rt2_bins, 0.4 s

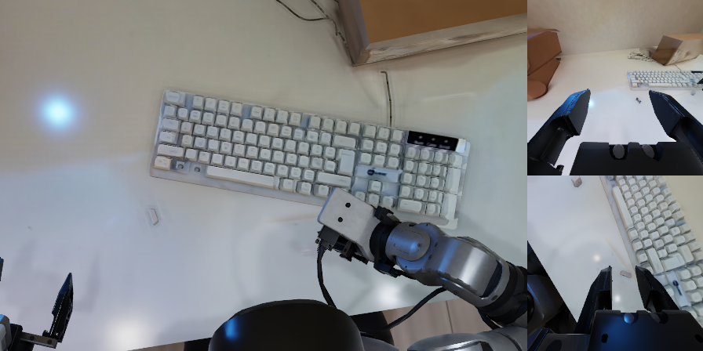R 181 -83 58, 35 50 -79, 80 -59 -2, 32. L 163 283 168, 90 -34 -26, -35 -94 3, 80. Camera 114 18 945, 16 -2 -99, -15 -99 0

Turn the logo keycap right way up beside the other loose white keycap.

0 127 123 115 132 123 81 149 128 128 128 128 128 128 0
